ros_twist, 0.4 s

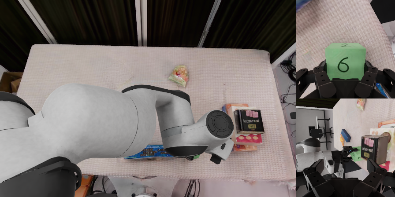R 403 -460 259, -1 91 -41, 0 -42 -91, 85. L 311 -179 70, 0 -3 -100, -88 48 -1, 64. Camera 181 -4 868, 36 1 -93, 6 -100 1

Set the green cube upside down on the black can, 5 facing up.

right_twist: {linear: {x: 0.000, y: 0.000, z: 0.000}, angular: {x: 0.00, y: 0.00, z: 0.00}}
right_gripper: {position: 0.085}
left_twist: {linear: {x: 0.000, y: 0.001, z: 0.031}, angular: {x: 0.00, y: -0.01, z: 0.02}}
left_gripper: {position: 0.023}
